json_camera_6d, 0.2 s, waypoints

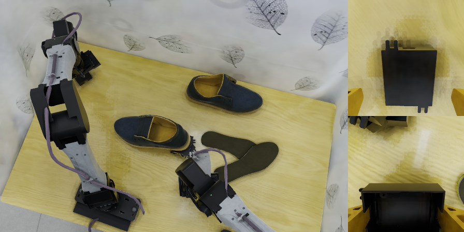R 70 199 990, -10 0 99, 99 -7 10, 64. L -323 -146 1103, -11 17 98, 79 -58 19, 87. Camera 1051, 0 -29 -96
{"right": {"position": [0.070, 0.199, 0.990], "rotation": [-0.075, -0.997, -0.003, 0.992, -0.075, 0.102], "gripper": 0.064}, "left": {"position": [-0.323, -0.146, 1.103], "rotation": [-0.602, -0.796, 0.067, 0.791, -0.582, 0.188], "gripper": 0.087}}

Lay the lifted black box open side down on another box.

{"right": {"position": [0.073, 0.180, 0.966], "rotation": [-0.021, -0.996, -0.084, 0.978, -0.038, 0.203], "gripper": 0.023}, "left": {"position": [-0.294, -0.157, 1.053], "rotation": [-0.616, -0.781, 0.100, 0.787, -0.608, 0.104], "gripper": 0.088}}
